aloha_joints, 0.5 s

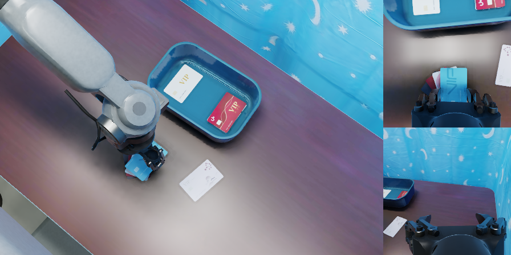R joints 43 -61 -106 137 41 -19 -17, 295 -335 228, 78 22 -59, 27 -96 0, 89. L joints -16 -65 92 -101 -155 5 -59, 316 46 27, 0 -1 -100, 0 -100 1, 53. Camera 166 -211 1092, 24 20 -95, 64 -77 0
[-0.282, -1.134, 1.604, -1.766, -2.704, 0.079, -1.027, 0.60, 0.748, -1.061, -1.847, 2.398, 0.724, -0.335, -0.305, 1.00]

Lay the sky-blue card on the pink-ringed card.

[-0.214, -1.109, 1.530, -1.751, -2.657, 0.114, -1.075, 0.76, 0.748, -1.061, -1.847, 2.398, 0.724, -0.335, -0.305, 1.00]
